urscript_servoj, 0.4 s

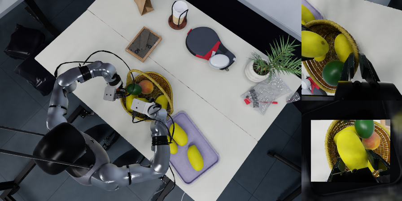R joints -73 -51 60 6 16 6 59, 320 -28 96, 11 57 -81, 88 32 35, 56. L joints -77 54 -69 27 -13 -47 -75, 284 86 74, -13 -43 -89, -43 84 -34, 11. Camera 146 -216 1075, 20 18 -96, 65 -76 0
servoj([-1.2684, -0.8975, 1.0449, 0.1093, 0.2706, 0.1045, 1.0310]) # right
rq_move(80) # right
servoj([-1.3481, 0.9343, -1.2083, 0.4741, -0.2249, -0.8271, -1.3161]) # left
rq_move(221) # left

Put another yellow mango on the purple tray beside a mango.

servoj([-1.2712, -0.9013, 1.0318, 0.1128, 0.2765, 0.1061, 1.0260]) # right
rq_move(204) # right
rq_move(255) # left
